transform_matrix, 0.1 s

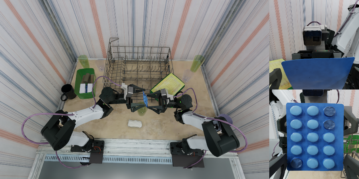R 198 -59 261, -1 99 11, 100 2 -2, 73. L 201 -28 299, 1 -99 11, -100 -1 3, 90. Camera -165 10 952, 54 1 -84, 2 -100 0
right matrix: 0.021 1.000 -0.014 0.198 -0.114 0.017 0.993 -0.059 0.993 -0.019 0.114 0.261; gripper: 0.073
left matrix: 0.026 -1.000 0.014 0.201 0.114 -0.011 -0.993 -0.028 0.993 0.027 0.114 0.299; gripper: 0.090

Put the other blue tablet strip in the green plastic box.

right matrix: 0.020 1.000 -0.013 0.198 -0.114 0.016 0.993 -0.059 0.993 -0.019 0.114 0.261; gripper: 0.068
left matrix: 0.010 -1.000 0.020 0.201 0.125 -0.019 -0.992 -0.029 0.992 0.013 0.124 0.303; gripper: 0.091
